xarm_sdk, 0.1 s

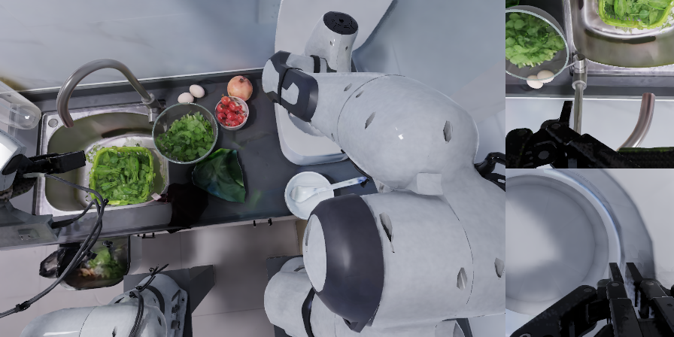R 512 -250 141, -2 14 -99, 0 99 14, 11. L 343 276 386, 45 -2 -89, -1 100 -3, 88. Camera 150 -88 913, 24 -3 -97, -11 -99 0
right.set_servo_cartesian([511.6, -249.7, 140.5, 172.2, -1.3, 180.0])
right.set_gripper_position(103)
left.set_servo_cartesian([342.8, 275.9, 385.6, -178.2, 26.6, -178.9])
left.set_gripper_position(850)

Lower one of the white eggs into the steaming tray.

right.set_servo_cartesian([511.8, -251.7, 158.4, 172.1, -1.3, 180.0])
right.set_gripper_position(104)
left.set_servo_cartesian([342.9, 275.9, 385.7, -178.2, 26.6, -178.9])
